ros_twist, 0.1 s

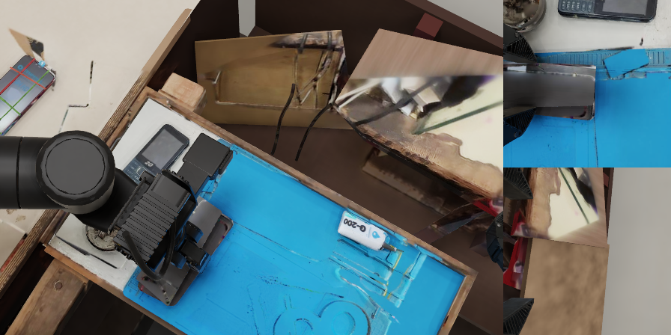R 472 -219 107, 80 13 -59, 16 -99 0, 108. L 190 208 34, -1 0 -100, -1 -100 0, 56. Camera 141 54 878, 24 14 -96, 51 -86 0

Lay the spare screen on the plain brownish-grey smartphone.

right_twist: {linear: {x: 0.000, y: 0.000, z: 0.000}, angular: {x: 0.00, y: 0.00, z: 0.00}}
right_gripper: {position: 0.108}
left_twist: {linear: {x: 0.003, y: -0.009, z: -0.027}, angular: {x: 0.00, y: 0.00, z: 0.00}}
left_gripper: {position: 0.015}
